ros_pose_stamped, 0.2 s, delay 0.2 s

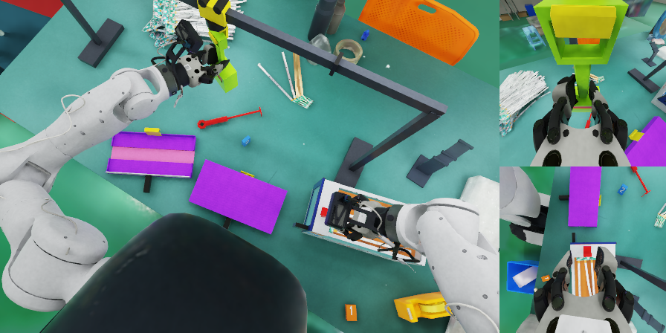R 350 -150 284, -14 59 -80, 97 23 0, 44. L 549 292 313, 88 -40 -24, -41 -91 1, 20. Camera 198 -7 982, 20 12 -97, 52 -85 0
right_pose: {position: {x: 0.3504, y: -0.1499, z: 0.2840}, orientation: {x: -0.588, y: -0.744, z: -0.197, w: 0.249}}
right_gripper: {position: 0.0442}
left_pose: {position: {x: 0.5486, y: 0.2922, z: 0.3127}, orientation: {x: 0.771, y: -0.164, z: 0.602, w: 0.131}}
left_gripper: {position: 0.0196}

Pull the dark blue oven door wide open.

right_pose: {position: {x: 0.3277, y: -0.1307, z: 0.2659}, orientation: {x: -0.607, y: -0.778, z: -0.099, w: 0.129}}
right_gripper: {position: 0.0450}
left_pose: {position: {x: 0.5468, y: 0.2958, z: 0.3128}, orientation: {x: 0.785, y: -0.065, z: 0.613, w: 0.053}}
left_gripper: {position: 0.0000}
